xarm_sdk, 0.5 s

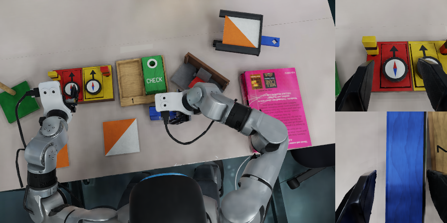R 282 -25 34, 0 50 -87, 100 -3 -2, 54. L 362 252 106, 84 1 -54, 1 -100 0, 50. Camera 81 0 921, 22 -2 -97, -10 -100 0
right.set_servo_cartesian([281.6, -25.3, 34.2, -178.9, -30.1, 87.8])
right.set_gripper_position(552)
left.set_servo_cartesian([361.8, 252.0, 106.5, -179.9, -57.6, 0.4])
left.set_gripper_position(507)

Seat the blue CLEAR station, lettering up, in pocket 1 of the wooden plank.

right.set_servo_cartesian([287.4, -25.9, 34.4, -179.6, -30.5, 87.1])
right.set_gripper_position(556)
left.set_servo_cartesian([361.9, 251.9, 106.5, -179.9, -57.6, 0.4])
left.set_gripper_position(503)
